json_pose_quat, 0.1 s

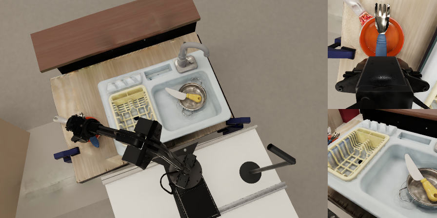R 231 237 50, -1 -1 -100, 20 -98 1, 39. Camera -36 81 1001, 26 -10 -96, -38 -92 0
{"arm": {"position": [0.231, 0.237, 0.050], "rotation": [0.006, 0.995, 0.103, -0.004], "gripper": 0.039}}

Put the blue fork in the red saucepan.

{"arm": {"position": [0.231, 0.224, 0.099], "rotation": [0.000, 0.995, 0.103, 0.006], "gripper": 0.040}}
